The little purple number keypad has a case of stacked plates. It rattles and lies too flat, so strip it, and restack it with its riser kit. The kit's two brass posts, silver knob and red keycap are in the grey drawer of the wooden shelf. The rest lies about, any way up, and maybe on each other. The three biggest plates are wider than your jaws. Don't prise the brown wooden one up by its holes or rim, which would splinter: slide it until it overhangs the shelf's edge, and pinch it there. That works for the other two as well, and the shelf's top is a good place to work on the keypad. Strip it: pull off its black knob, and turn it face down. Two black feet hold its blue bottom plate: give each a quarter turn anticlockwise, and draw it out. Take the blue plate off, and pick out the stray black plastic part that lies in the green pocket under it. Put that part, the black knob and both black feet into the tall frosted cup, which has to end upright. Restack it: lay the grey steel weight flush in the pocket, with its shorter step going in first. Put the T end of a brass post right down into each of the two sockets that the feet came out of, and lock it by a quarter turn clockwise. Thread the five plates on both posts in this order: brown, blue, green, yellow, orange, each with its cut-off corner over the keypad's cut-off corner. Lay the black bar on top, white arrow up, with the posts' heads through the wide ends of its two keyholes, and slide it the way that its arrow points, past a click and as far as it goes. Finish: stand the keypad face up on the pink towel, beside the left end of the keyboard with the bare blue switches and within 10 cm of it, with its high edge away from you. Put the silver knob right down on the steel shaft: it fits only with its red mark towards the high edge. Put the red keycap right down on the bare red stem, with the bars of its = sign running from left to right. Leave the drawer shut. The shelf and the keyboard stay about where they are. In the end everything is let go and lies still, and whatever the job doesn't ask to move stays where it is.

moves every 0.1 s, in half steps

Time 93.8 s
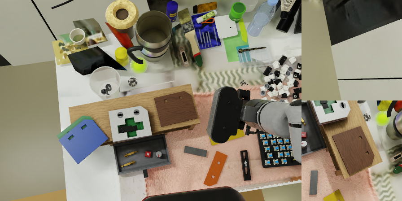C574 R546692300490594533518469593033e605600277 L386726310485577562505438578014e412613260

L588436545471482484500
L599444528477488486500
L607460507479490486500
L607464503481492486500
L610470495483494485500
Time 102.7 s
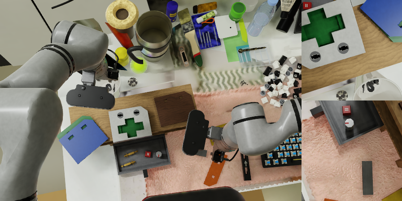C574 R542728280500600501521499598033e591627287 L468712326501599514401499512026e454598274

R502514478
R499504490
hold
hold
R488514503
R476528504
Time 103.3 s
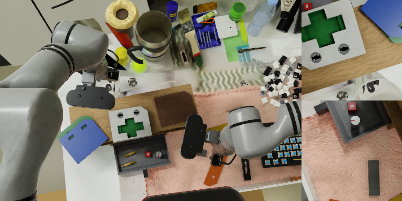C574 R541731279500600500521500598033e590631287 L469712325501599514401499512026e454598274

R458546507
R445556509
R452554504
R466548499e473550488
R484538497e489544485
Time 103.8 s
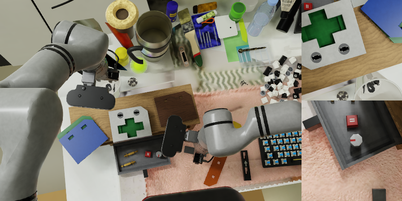C574 R532743281500600500521500598033e580641287 L469712325501599514401500512026e454598274

R496532494
R500518496
R498506498
hold
hold
hold
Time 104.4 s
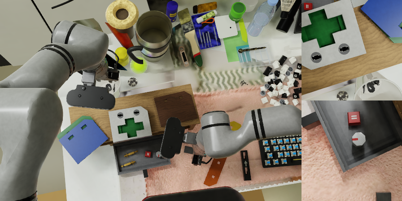C574 R531746280500600500521500598033e580644285 L469712325501599514401500512026e454598274

R498500500500500500467
R500500500500500500467
R500500500500500500480
R500500500500500500481
R500500500500500500481
R500500500500500500481
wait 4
R500482500 L495500492499496488500
R500466500 L491498485500492476500
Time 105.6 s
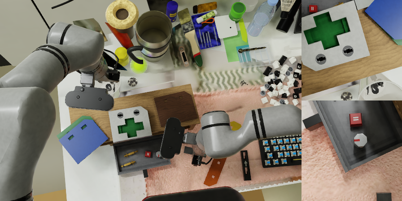C574 R531744280500600499521501598020e580643286 L469712324507599513401506511026e449599273

R500452498 L472498478501486460500
R503448494502496500490 L470496472500482448500
R487436487500488500490 L453496466495476438500
R474424482500484500490 L453498460492476432500
R447420492500478502490 L448502456489478437500
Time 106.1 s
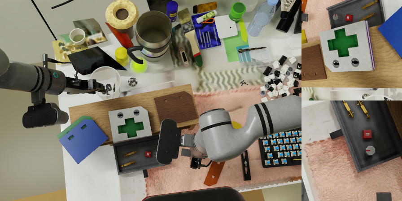C574 R527728277499600499512501599020e577635289 L463709316554583515416555499026e416608263

R436422501500476500490 L454504456485482443500
R419430517502478502490 L473504464486488455500
R413442521500478502490 L485508469489492467500
R410452531500482500490 L497504482495496482500
R409460536500484500490 L499506490498498494500
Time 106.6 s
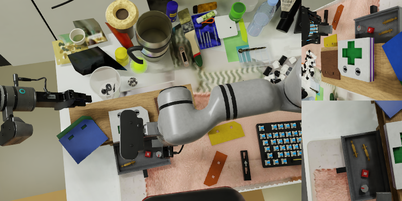C574 R505713283498600499493501600020e559625290 L457709309575565515437576488026e408626256

R407470538500484500490
R407476540500486500490
R423492534500490500490
R438508527500492500490
R467526513
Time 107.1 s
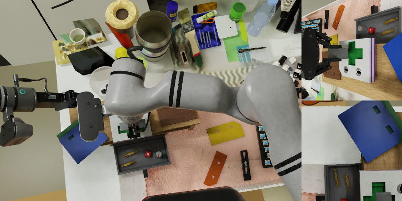C574 R486711293498600500482500598020e540623285 L458710309575564515437577488026e407626256

R488536499
R500524496
R500508500
hold
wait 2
R500508500500500502490
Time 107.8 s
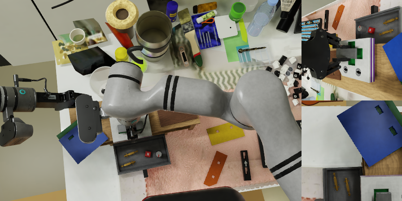C574 R485715293498600499482500598020e539626284 L458710309575564515437577488026e407626256

R500518500
R502518500
R502514498
R502512500
R502512500
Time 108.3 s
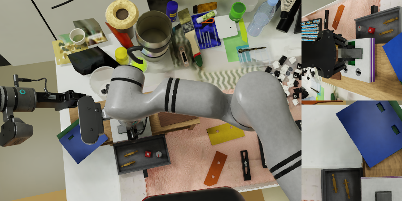C574 R485718293497600499482500598020e539628284 L458710309575564515437577488026e407626256

R500506500
hold
hold
hold
hold
R500502498500500502514 L501496482492494503483
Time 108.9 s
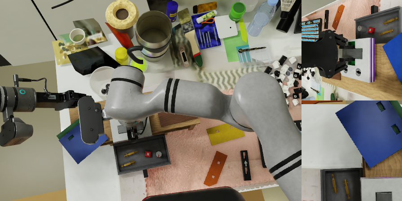C574 R485719293497600499482500598020e539628284 L458710309575564515437577488026e407626256

R500502498500500502509 L501490464486488503483
R502488502500500500507 L497486438475476508489
R502474504 L496488422465466513500
R502460502 L501492412457454516500
R502452500 L503498411453444518500
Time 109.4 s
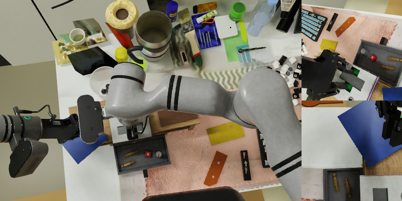C574 R486713293496600499482500598028e543626285 L461709288565575513442560444011e402606247

R512462505509490513500 L507508415453442518500
R525474508518482527500 L508514429457440520500
R546484518527476538500 L515526441459438519500
R552486524536472547500 L518534448461438519500
R560488523542470547500 L521548458465436519500
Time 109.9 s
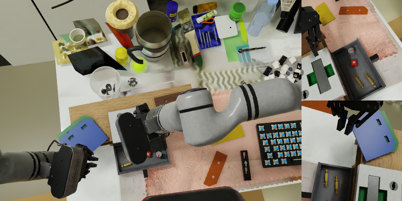C574 R493708294464592517465470589028e573627289 L464716270544589512484521404011e408595250

R560486523544472547500 L523556466467434519500
R560486521548474544500 L522560476471440516500
R562488517550478542500 L523560486477450514500
R563490513552482542500 L518550495485464511500
R565492511553484540500 L514542501489474507500e541536541
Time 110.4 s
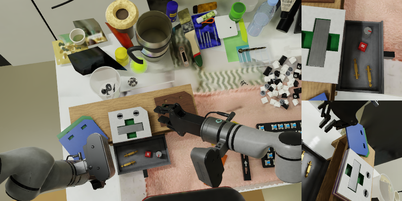C574 R505702299426555539469420552028e615643263 L469730266527596509530501405011e417606264

R567496507553488538500 L506522502494486504500e528516524
R565496507551494540500 L504506502
R554492504547496538500
R544488502543496533500
R530486504532500525500
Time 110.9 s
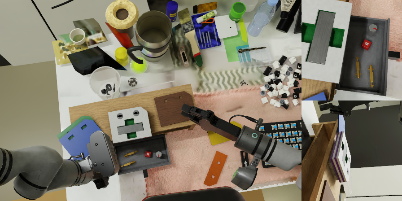C574 R520701301413510548493401508028e618658231 L469732267526596509533500406011e420608266

R520490502526500520500
R506492500513500511500e487516511
R498496500e499500510
R498494500
hold
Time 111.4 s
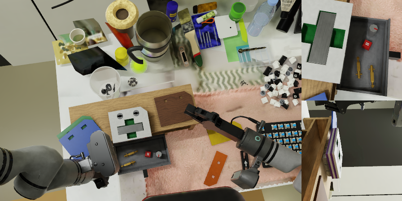C574 R521700301413500549500400500028e615662231 L469732267526596509533500406011e420608266

hold
L514502503
L527506508
L547512516
L560518521
L553532516
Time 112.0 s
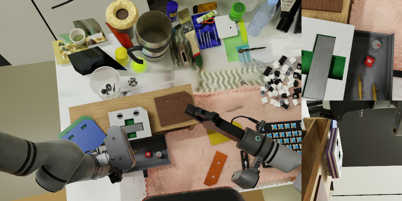C574 R521700301413500549500400500028e615662231 L479735271526596509533500406011e428612271

L535544509
L518546503
L514542499
L510532499
L506524500e514518505
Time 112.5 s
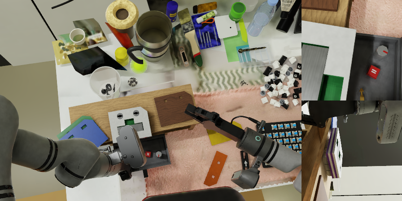C574 R521700301413500549500400500028e615662231 L484744272526596509533500405011e433621274

L502514498
L500504498
hold
hold
hold
L500502498500500500489
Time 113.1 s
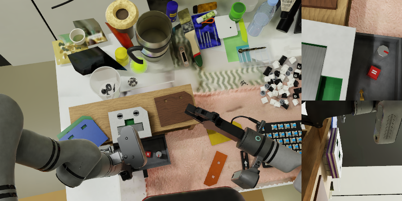C574 R521700301413500549500400500028e615662231 L484745272526596509533500405007e435622274

L500502498500500500489
L498502500500500500495
L498500500500500500495
L498500500500500500495
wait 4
R500490520492506499482 L494488498
R499480540486512499482 L492474499
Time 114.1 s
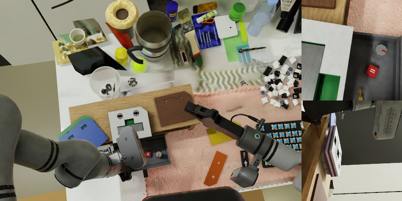C574 R521698304414502551500400503018e616661232 L484744271526596509532500405005e434621274

R496472569474520498489 L488458499
R493474589461524495500 L486450499
R479474588447522492500e515468561 L486452495498484496495
R466484579435520491500e504468592 L487458491494470495495
R453490538431514488500 L489462487487450489495e454478476
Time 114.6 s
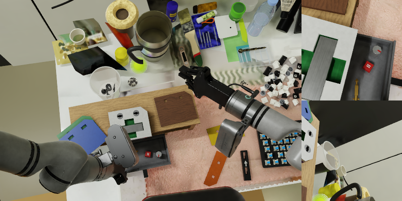C574 R516692325426533559500413548011e618653245 L481733269528596509547494412005e427612271

R448496502429508486500 L491462487483436485495
R445488460428500484500e474398649 L493460491479432486495
R448480434428496482500e462360648 L494460495477428484495
R461466417436490479500 L498460498477428484495
R470460404438488481500 L498462498473426484495
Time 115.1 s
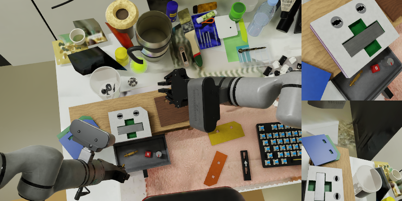C574 R504688310434572523491462592011e609630276 L480723266536593509587470461005e415607262

R482454401443488485500 L500460506472428482495
R488450405449488488500 L503458508472430482495
R496460426461490491500 L505458512470430482495e496456480
R500466448471492492500 L509458515468430483495e507452487
R502484474486496495500 L512456523471434484495
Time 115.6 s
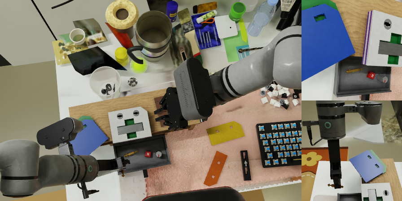C574 R502678291441580490481499598011e601619283 L481712268544589509584455532005e411598256

R499494492 L512458527468432483495
L513458531466432483495
L517456537466432483495e625406532
L519456539462432481495e650406538
L524452544450416476495e670404540
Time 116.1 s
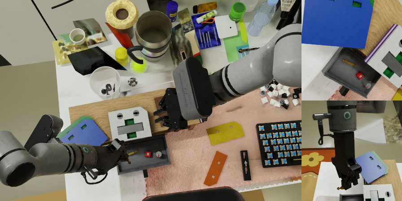C574 R502678291441580489481499598011e600618283 L483705273549587510553461576005e415590255

L535440555442404473495e694400544
L544430567437396467495e710400545
L552428572443404467495e719406548
L545440564458428473495e727414552
L525468538475464486495e729420553
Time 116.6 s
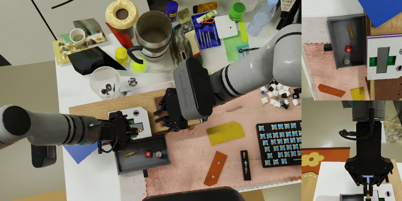C574 R502678291441580489481499598011e600618283 L490693287558581512487495599005e417586254

L516484523485482493495e733422555
L511490509494492497495e733420553
L506496500e731420549
L504498498e729420549
L504498498e729420549
L504498498e729420549
L504498498e729420549
L504498500e729420549
Le729420549
Le729420549
Le729420549
R492510499
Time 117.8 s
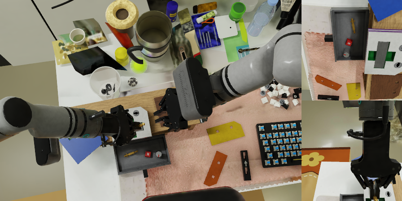C574 R502678291441580489480500598011e600619284 L492692289559580511481500598005e418587255

R484522497500500502500
R471536494500500504500
R463544493498500506500
R467538493
R474528496
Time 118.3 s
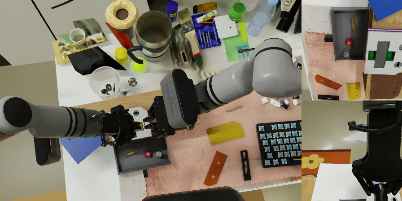C574 R496688289439579488480500598011e597625285 L492692289559580511481500598005e418587255

R478520498
R482518497
R490510501
R496502502
R496498502
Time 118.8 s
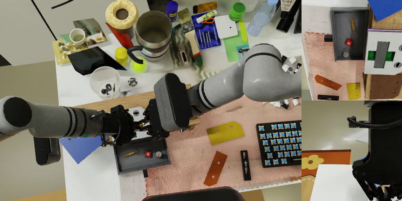C574 R493691289439579488480500598011e594628286 L492692289559580511481500598005e418587255

hold
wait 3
R498498502500502502489
R498500502500502502489
hold
hold
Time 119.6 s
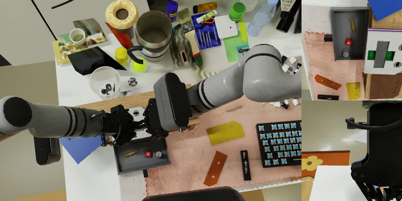C574 R493691289439578489481499598005e595628286 L492692289559580512481500598005e418587255

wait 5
L500500498500500500514
L500500498500500500511
L500500500500500500508
hold
hold
hold
hold
R496502502496508494496 L490486499
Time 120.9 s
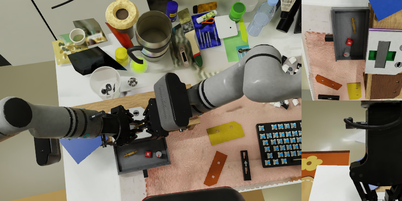C574 R493691289439578489483500598005e593627286 L491691288559580511481500598015e417586254

R492506505489518487496 L480474498
R487510509482530479496 L470472502498492498500
R483514511476540476496 L462476507494486497500
R477516516475550470496 L450494526487468491500e455522470
R475520516473558466496 L442510547483452485500e448542474
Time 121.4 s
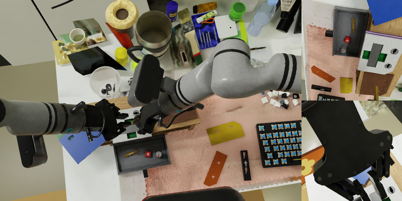C574 R490694292451587491518520596005e582621290 L485686291561578515470506595015e412585248

R471518514477560466496 L424526552476444482500
R471520512479562466496 L420526555472438476500
R471518512481564467496e391492493 L422526557472438472500
R473520510485566467496e388500483 L422528553469440470500
R473522510489566469496 L431528544472450474500
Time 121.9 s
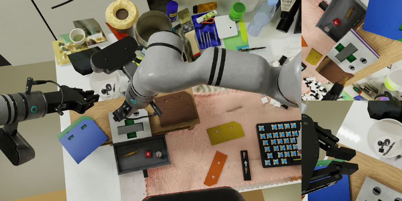C574 R483699298476597496577522560005e555617290 L466691307565569532431536562015e401600242

R473522510491566469496 L443524537478458476500
R476522506496554474496 L460518525484470481500
R480522500498544478496 L467516517487478485500
R490532495499522488496 L487508507493490493500
R497542492500504496496 L496506500
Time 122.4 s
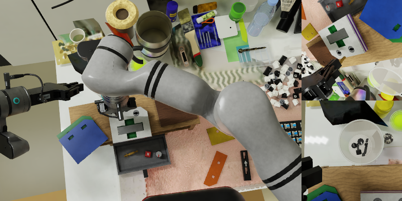C574 R478706300495600499598505519005e530618279 L456694314566564540425554538015e397609240

R502528496 Le493514491
R502510502 Le493514491
L498506494
L498506494
L500504496
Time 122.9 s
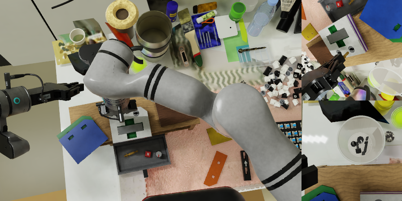C574 R478708300495600499598505518005e530620279 L456694314566564540425554538015e396611239

hold
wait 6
R500506496508500497496
R498512494518500495496
R498514494512498497496
R498512502
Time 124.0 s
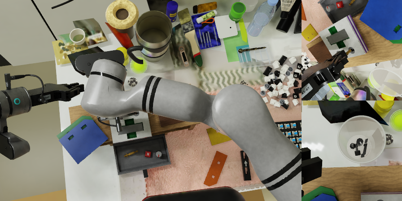C574 R478711299497600506598502519005e530620279 L456694314566564539425554538015e396611239

R500514502
R500516500
R500518500
R500518500
R502512500
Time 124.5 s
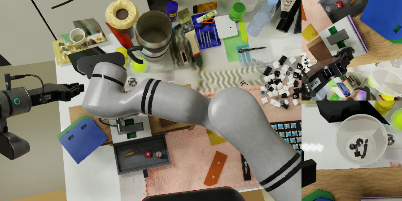C574 R478714300497600507598501519005e529622278 L456694314566564539425554538015e396611239

R500504500
hold
hold
hold
hold
R502500498500508500496
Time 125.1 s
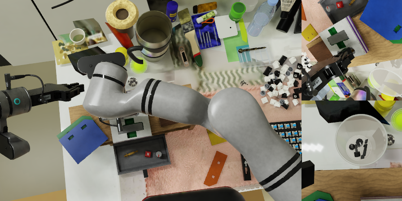C574 R478715300497600507598502519005e529623278 L456694314566564539425554538015e396611239

R502500498500514502496
R500500500500518502496
R500500500500524502496
R500500500500540502496
R500500500498550504496
